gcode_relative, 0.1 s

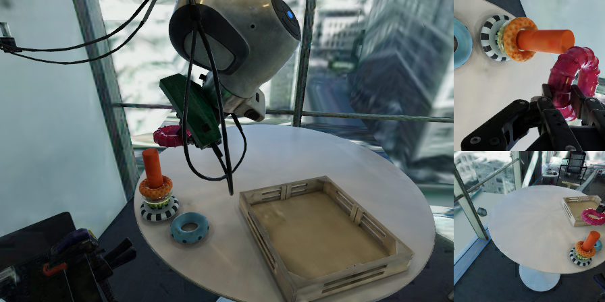R 466 60 241, -15 68 -72, -11 71 69, 26. Camera 206 -425 495, 55 69 -48, 78 -63 -1

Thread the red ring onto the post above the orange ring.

G91 G1 X-6.5 Y4.8 Z-1.3 A0.0 B0.0 C0.0 S11.9
